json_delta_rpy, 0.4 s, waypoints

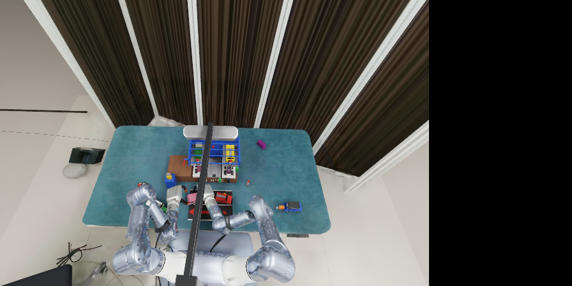R 365 96 41, -20 73 -65, 96 28 1, 55, tips -25 89 117, -39 134 135, -34 77 77, -48 82 64, -65 80 58. L 353 139 80, 15 -54 -83, 96 27 0, 57, tips -4 90 127, 11 135 149, 13 82 72, 32 78 72, 49 80 66. Camera -93 -35 1273, 56 3 -82, 5 -100 0

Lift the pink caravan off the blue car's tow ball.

{"right": {"position": {"x": 2.0, "y": -41.4, "z": 32.6}, "rotation": {"roll": 0.0, "pitch": 0.4, "yaw": 0.0}, "grip": 0.62, "thumb": {"thumb_x": -0.2, "thumb_y": -0.7, "thumb_z": 0.7}, "index": {"index_x": 0.1, "index_y": 1.9, "index_z": 0.2}}, "left": {"position": {"x": 2.2, "y": -20.6, "z": -17.7}, "rotation": {"roll": -0.1, "pitch": -0.1, "yaw": 0.1}, "grip": 0.62, "thumb": {"thumb_x": -0.1, "thumb_y": 0.6, "thumb_z": -0.6}, "index": {"index_x": 0.0, "index_y": -0.1, "index_z": 0.0}}}
